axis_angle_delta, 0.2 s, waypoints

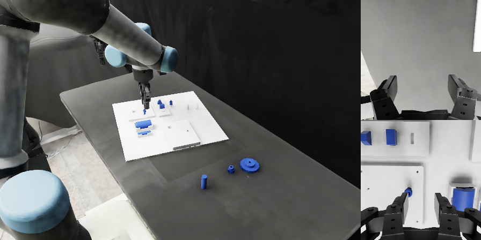R 467 140 83, -1 0 -100, -31 -95 0, 32. L 430 446 169, 1 0 -100, -31 -95 0, 60. Camera 19 -702 660, 49 66 -57, 81 -59 0

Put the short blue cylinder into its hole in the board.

right position: 0.0 0.0 0.3; rotation: 0.31 -0.95 0.07 0.2; gripper: 3.2
left position: 0.0 0.0 0.0; gripper: 6.0
